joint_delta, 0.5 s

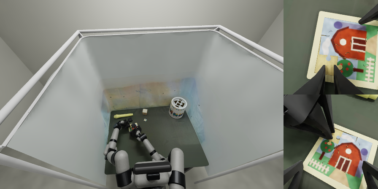R joints 10 -6 -35 -100 -15 46 -4, 494 121 31, 66 43 -61, 55 -83 0, 89. L joints -20 25 -16 -77 -19 16 -71, 548 166 16, 13 -55 -83, -96 -27 3, 12. Camera -108 52 1245, 69 -4 -72, -7 -100 -1

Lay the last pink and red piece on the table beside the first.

R500499502502498500500499 L499503504488501500504501
